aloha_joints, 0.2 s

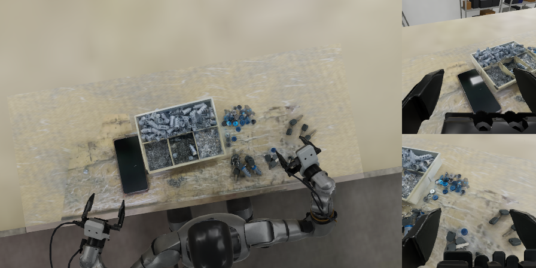R joints 8 -71 -65 -24 56 85 51, 232 -276 144, 73 34 -59, 38 -92 -7, 82. L joints 50 65 114 -22 -87 71 -47, 165 278 218, 89 -36 -27, -37 -93 2, 82. Camera 256 -3 1517, 4 -1 -100, -16 -99 0
[0.877, 1.129, 1.994, -0.388, -1.516, 1.233, -0.814, 1.00, 0.133, -1.244, -1.142, -0.422, 0.976, 1.486, 0.885, 1.00]

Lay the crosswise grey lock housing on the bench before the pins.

[0.808, 1.104, 1.889, -0.409, -1.483, 1.156, -0.844, 1.00, 0.056, -1.214, -1.094, -0.467, 1.031, 1.538, 0.790, 1.00]
